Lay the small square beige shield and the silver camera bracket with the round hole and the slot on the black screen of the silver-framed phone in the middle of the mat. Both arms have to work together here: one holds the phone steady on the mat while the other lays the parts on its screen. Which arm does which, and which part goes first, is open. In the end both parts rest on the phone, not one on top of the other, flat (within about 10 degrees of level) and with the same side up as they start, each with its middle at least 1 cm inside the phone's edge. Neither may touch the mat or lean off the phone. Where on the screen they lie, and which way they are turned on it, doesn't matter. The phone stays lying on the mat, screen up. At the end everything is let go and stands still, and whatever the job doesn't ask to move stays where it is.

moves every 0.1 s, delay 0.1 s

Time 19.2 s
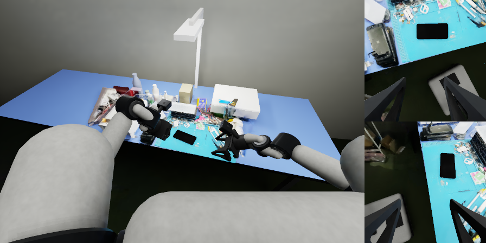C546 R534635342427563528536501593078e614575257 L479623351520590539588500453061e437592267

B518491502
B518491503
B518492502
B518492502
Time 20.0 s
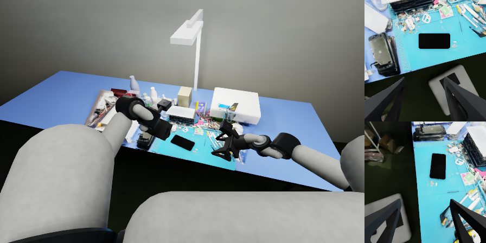C546 R534635342427563528536501593078e614575257 L479623351520590539588500453061e437592267

B518491502
B518491502
B518491502
B518492502
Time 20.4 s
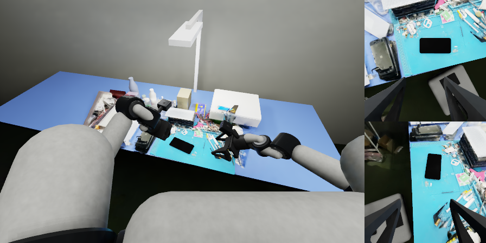C546 R534635342427563528536501593078e614575257 L479623351520590539588500453061e437592267

B518492502
B518492502
B518492503
B518491502
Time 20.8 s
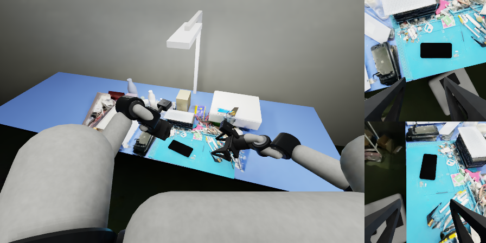C546 R534635342427563528536501593078e614575257 L479623351520590539588500453061e437592267

B518491502
B518491502
B518492502
B518492502
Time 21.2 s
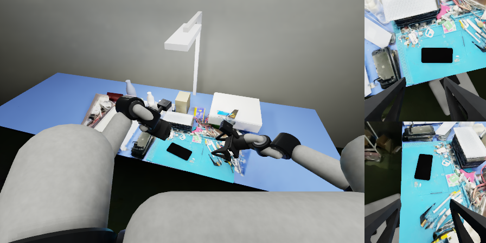C546 R534635342427563528536501593078e614575257 L479623351520590539588500453061e437592267

B518492502
B518492503
B518491503
B518491502
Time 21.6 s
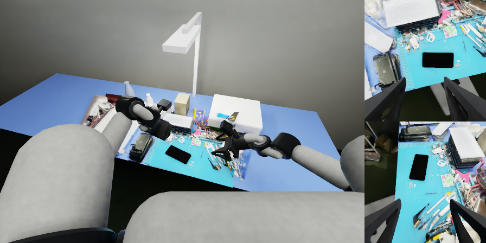C546 R534635342427563528536501593078e614575257 L479623351520590539588500453061e437592267

B518491502
B518492502
B518492502
B514494502
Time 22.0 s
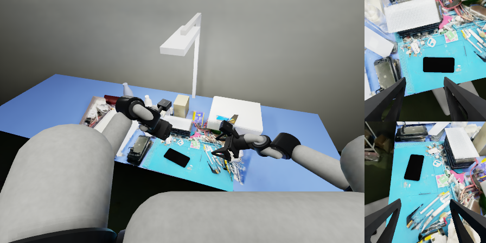C546 R534635342427563528536501593078e614575257 L479623351520590539588500453061e437592267

B509496501
B505497501
hold
hold
